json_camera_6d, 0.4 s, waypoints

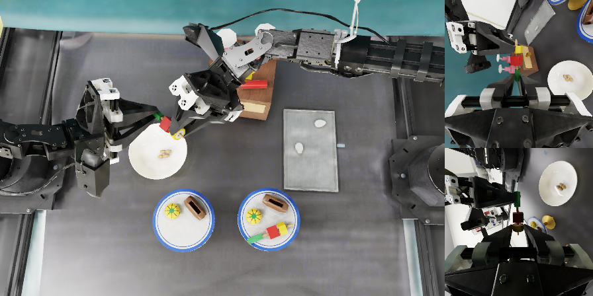R -74 -32 597, -70 61 37, 51 6 86, 24. L -128 -61 620, 81 -24 53, -21 72 66, 10. Camera 787, -1 -29 -96
{"right": {"position": [-0.074, -0.032, 0.597], "rotation": [-0.500, -0.792, 0.349, 0.507, 0.059, 0.860], "gripper": 0.024}, "left": {"position": [-0.128, -0.061, 0.620], "rotation": [0.540, 0.648, -0.538, -0.211, 0.722, 0.658], "gripper": 0.010}}

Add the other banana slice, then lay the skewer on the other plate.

{"right": {"position": [-0.076, -0.034, 0.598], "rotation": [-0.498, -0.793, 0.350, 0.508, 0.060, 0.859], "gripper": 0.022}, "left": {"position": [-0.128, -0.061, 0.620], "rotation": [0.542, 0.647, -0.537, -0.210, 0.722, 0.659], "gripper": 0.000}}
